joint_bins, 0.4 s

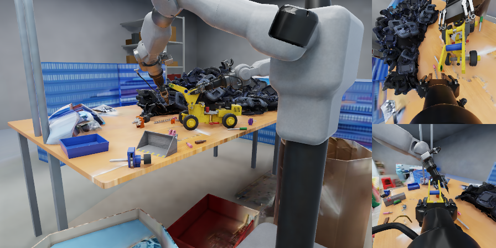R joints 18 28 -66 110 76 -5 -5, 552 -19 172, 55 77 -32, 82 -57 2, 55. L joints 129 70 -73 -63 -54 -18 41, 670 18 127, 22 -56 -80, -79 38 -48, 34. Camera -249 853 295, 67 -71 -23, -73 -68 0

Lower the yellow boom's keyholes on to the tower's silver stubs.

126 129 127 126 129 131 128 42 128 128 128 128 128 128 128 99
